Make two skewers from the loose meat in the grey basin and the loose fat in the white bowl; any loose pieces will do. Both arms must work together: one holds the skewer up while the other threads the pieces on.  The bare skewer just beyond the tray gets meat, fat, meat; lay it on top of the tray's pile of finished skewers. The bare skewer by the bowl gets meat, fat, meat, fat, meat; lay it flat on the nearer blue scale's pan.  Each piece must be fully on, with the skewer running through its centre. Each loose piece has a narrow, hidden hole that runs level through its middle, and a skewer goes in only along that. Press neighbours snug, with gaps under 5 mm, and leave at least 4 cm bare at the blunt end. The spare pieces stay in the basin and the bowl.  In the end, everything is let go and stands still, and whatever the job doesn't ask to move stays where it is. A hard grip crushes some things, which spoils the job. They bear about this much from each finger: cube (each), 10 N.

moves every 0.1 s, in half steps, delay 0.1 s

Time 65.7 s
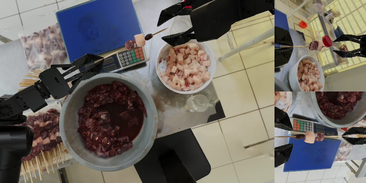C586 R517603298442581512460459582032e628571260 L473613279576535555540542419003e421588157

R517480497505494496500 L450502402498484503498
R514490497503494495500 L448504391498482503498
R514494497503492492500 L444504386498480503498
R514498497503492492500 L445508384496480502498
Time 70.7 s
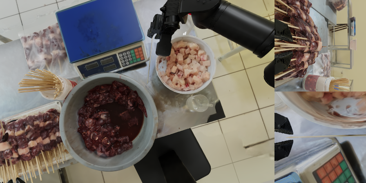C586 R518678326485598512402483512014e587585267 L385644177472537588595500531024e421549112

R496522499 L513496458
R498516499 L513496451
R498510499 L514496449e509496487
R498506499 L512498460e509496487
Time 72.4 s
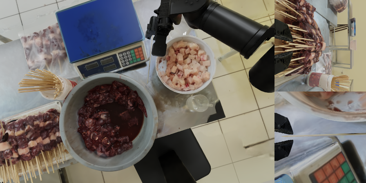C586 R517683327489599511401488512014e578585267 L388642165472537588595500531024e422548110

R504502498
R504502498
R503502499
hold
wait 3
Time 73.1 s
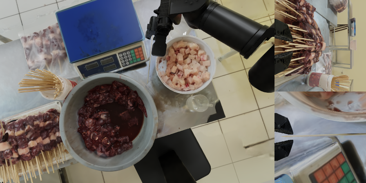C586 R517683327489599511401488512014e578585267 L388642165472537588595500531024e422548110

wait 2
R503502499500500500495
R503502499500500500495
R501502498500500500495
R501502498500500500495
R501502498500500500495
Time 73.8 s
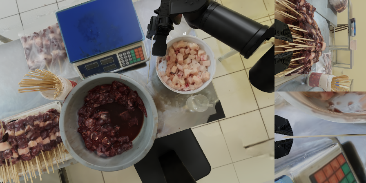C586 R517683327490599511401488512006e578585267 L388642165472537588595500531024e422548110

hold
hold
hold
hold
R498502499500500500509
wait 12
R499500497500500500506 L511494505500504500495
R499496497 L523488508500508500495
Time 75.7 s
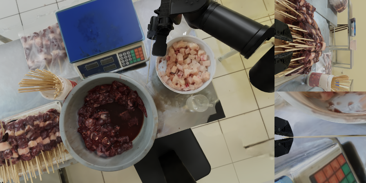C586 R517683327490599511401488512003e579585267 L389642165472537589595500530024e422548110

R505486496501500503500 L542474516499512502495
R511476495 L559466523497516501500
R514452497501506506500 L570458525498520499500
R509432497502508511500 L578452530500522500500
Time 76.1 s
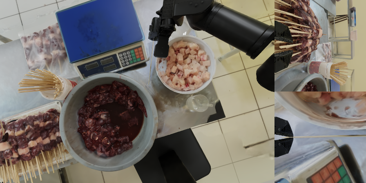C586 R519680325490599511401488512002e585585267 L400637169482538591598500519019e423542109

R509418497504508512500 L572454529500522500500e523448484
R512412496502510511500 L564458526502520501500e527452482
R508410496502510511500 L546466521502512501500
R508410498504510512500 L528478516502506501500
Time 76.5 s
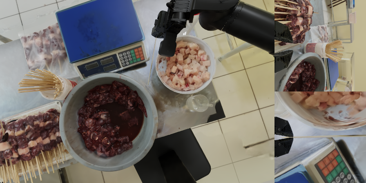C586 R521666322484598513403481518002e599583267 L415629173497539592600500504018e427533107

R506430499503506509500 L513488509
R506450502503504507500 L502494504
R501472503 L499496502
R499486504e502506497
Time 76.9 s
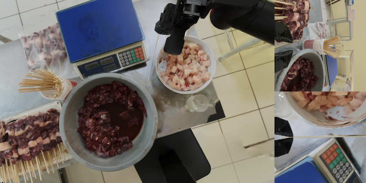C586 R522655321479597515405476522002e607580266 L418627175498538592600500502018e428531107

R498490503
R495492504
R495490504
R497490505
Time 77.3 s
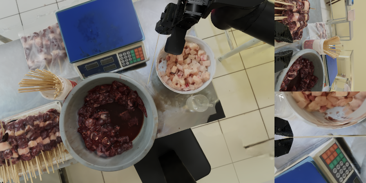C586 R523654321479597515405476522002e608581266 L418627175498538592600500502018e428530107

R497492505
R498494503
R499496502
hold
